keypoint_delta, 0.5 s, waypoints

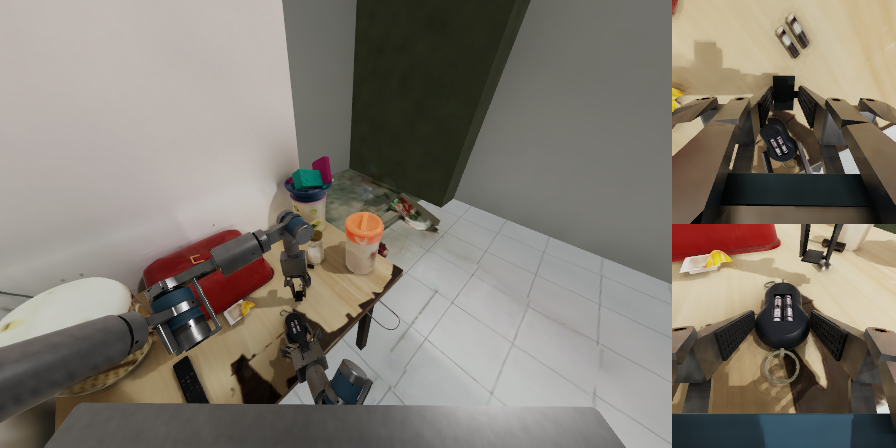R -134 758 368, -36 58 73, 90 1 44, 69. L -138 722 496, 1 100 0, 100 -1 8, 33. Base. Camera 777, 0 61 79, 100 0 0

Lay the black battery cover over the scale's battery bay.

R500500500537500518463500482 L504495473496500510509501498 B500500500
